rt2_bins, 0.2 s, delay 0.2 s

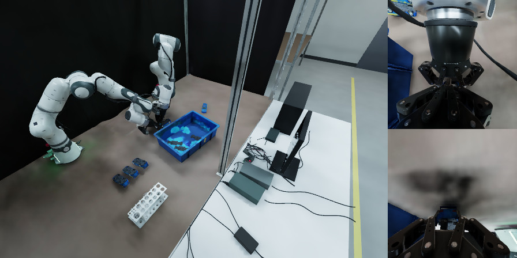R 318 106 23, 16 68 -71, -97 23 0, 50. L 319 86 53, -9 -37 -93, -98 22 1, 0. Camera 1220 -664 1020, -43 61 -67, 82 58 0

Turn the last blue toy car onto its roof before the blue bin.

0 128 127 130 128 128 128 226 139 157 134 140 143 184 139
